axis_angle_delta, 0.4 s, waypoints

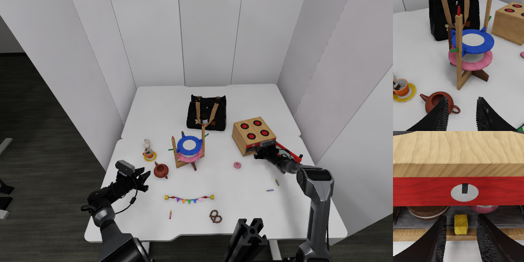R 570 -270 57, 84 25 -49, 29 -96 -1, 29. L 303 305 255, 77 -46 -44, -51 -86 -1, 26. Camera -129 78 961, 68 1 -73, 0 -100 -2

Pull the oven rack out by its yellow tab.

right position: 1.2 0.3 -1.4; rotation: -0.20 0.92 -0.34 1.1; gripper: 3.0
left position: 0.0 0.0 0.0; rotation: -0.76 -0.23 -0.60 0.3; gripper: 2.7
